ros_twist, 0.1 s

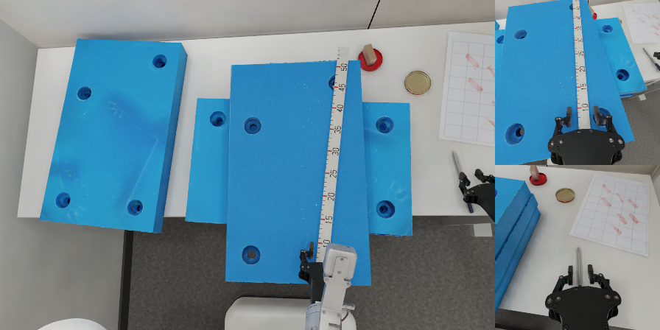R 588 -425 50, 74 12 -66, 18 -98 2, 29. L 423 -70 172, 68 -10 -73, -15 -99 0, 43. Camera 460 4 894, 19 11 -98, 0 -99 -11

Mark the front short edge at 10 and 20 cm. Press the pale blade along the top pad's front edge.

right_twist: {linear: {x: -0.004, y: -0.003, z: -0.017}, angular: {x: 0.01, y: 0.00, z: -0.02}}
right_gripper: {position: 0.028}
left_twist: {linear: {x: 0.000, y: 0.000, z: 0.000}, angular: {x: 0.00, y: 0.00, z: 0.00}}
left_gripper: {position: 0.042}
